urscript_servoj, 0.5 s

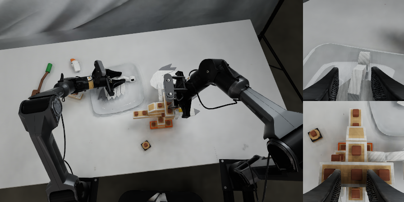R joints 23 90 -65 31 61 -77, 257 -77 177, 1 49 -87, 100 -3 -1, 30. L joints 9 136 -79 94 -62 -45, 461 119 47, 27 -88 -40, -95 -31 3, 37. Camera -20 -13 840, 40 1 -92, -11 -99 -6
servoj([0.4065, 1.5763, -1.1379, 0.5334, 1.0692, -1.3453]) # right
rq_move(179) # right
servoj([0.1528, 2.3802, -1.3706, 1.6376, -1.0846, -0.7780]) # left
rq_move(161) # left

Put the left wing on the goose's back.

servoj([0.4073, 1.5862, -1.1427, 0.5348, 1.0650, -1.3533]) # right
rq_move(255) # right
servoj([0.1489, 2.3802, -1.3719, 1.6352, -1.0786, -0.7824]) # left
rq_move(255) # left
